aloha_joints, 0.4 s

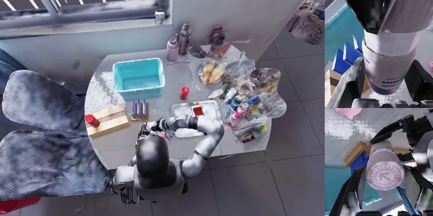R joints -123 -64 104 -25 -41 -27 19, 247 3 155, 22 52 -82, -63 72 28, 46. L joints -5 23 -43 -44 26 47 9, 269 37 96, 93 -29 -23, -37 -73 -58, 46. Camera -21 -20 1068, 37 -2 -93, -8 -100 -1
[-0.095, 0.407, -0.747, -0.771, 0.454, 0.820, 0.152, 0.56, -2.146, -1.116, 1.809, -0.435, -0.720, -0.463, 0.336, 0.56]

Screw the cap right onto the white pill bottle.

[-0.089, 0.414, -0.742, -0.771, 0.446, 0.799, 0.152, 0.00, -2.137, -1.110, 1.811, -0.434, -0.726, -0.453, 0.336, 0.00]
